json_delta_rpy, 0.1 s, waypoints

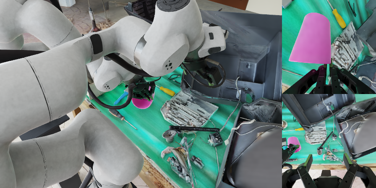R 353 -365 424, 52 -2 -85, -1 -100 2, 85. L 402 -99 125, 47 -17 -87, 69 -53 48, 6. Camera -179 -629 865, 52 53 -67, 72 -70 0

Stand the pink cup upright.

{"left": {"position": {"x": 15.4, "y": 10.9, "z": 55.8}, "rotation": {"roll": -16.2, "pitch": 17.5, "yaw": -3.7}, "grip": 0.00}}
